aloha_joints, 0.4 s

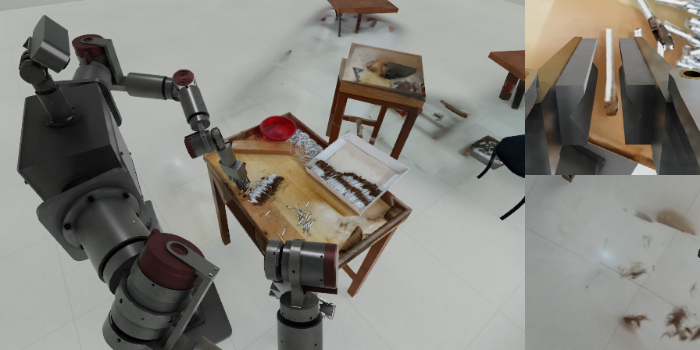R joints 135 -27 -87 -122 83 131 12, 312 -474 150, 28 -1 -96, 61 -77 19, 82. L joints 2 106 18 -62 -83 80 -129, 374 73 20, 25 16 -96, 52 -86 0, 11. Camera 96 -659 917, 31 61 -73, 89 -45 0
[0.032, 1.847, 0.321, -1.090, -1.440, 1.388, -2.245, 0.14, 2.354, -0.476, -1.517, -2.124, 1.456, 2.283, 0.208, 1.00]

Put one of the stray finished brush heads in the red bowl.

[0.037, 1.852, 0.326, -1.087, -1.438, 1.386, -2.244, 0.13, 2.354, -0.476, -1.517, -2.124, 1.456, 2.283, 0.208, 1.00]
